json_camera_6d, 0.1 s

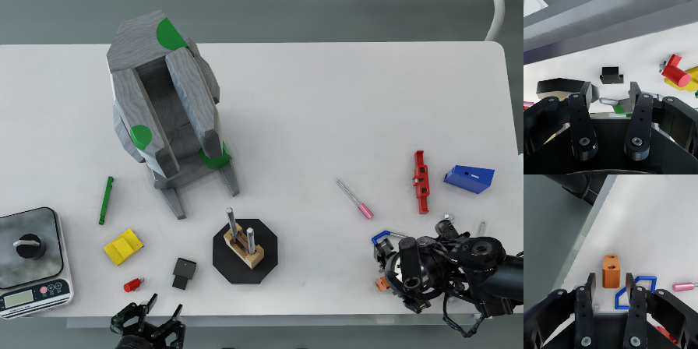R 245 199 1098, 0 27 96, -51 -83 23, 43. L -182 249 1106, 29 -49 82, -93 -36 11, 48. Camera 1183, 0 -28 -96
{"right": {"position": [0.245, 0.199, 1.098], "rotation": [-0.861, 0.489, -0.138, -0.508, -0.830, 0.230], "gripper": 0.043}, "left": {"position": [-0.182, 0.249, 1.106], "rotation": [-0.246, 0.792, 0.558, -0.925, -0.364, 0.108], "gripper": 0.048}}

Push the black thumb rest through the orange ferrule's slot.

{"right": {"position": [0.244, 0.200, 1.105], "rotation": [-0.861, 0.490, -0.137, -0.509, -0.830, 0.229], "gripper": 0.044}, "left": {"position": [-0.182, 0.249, 1.106], "rotation": [-0.245, 0.792, 0.559, -0.926, -0.362, 0.107], "gripper": 0.047}}
